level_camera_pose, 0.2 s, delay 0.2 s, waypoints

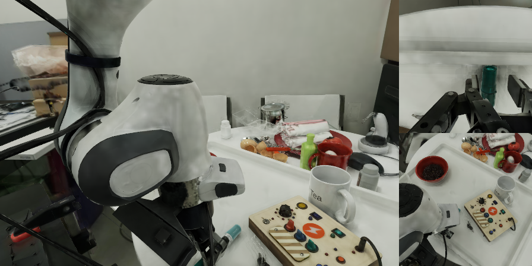R -28 394 331, 4 100 7, -72 -2 69, 42. Camera 425, -3 39 92, 100 8 0
R493599333504600507428498569042

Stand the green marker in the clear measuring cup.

R494600332506600506426500568042
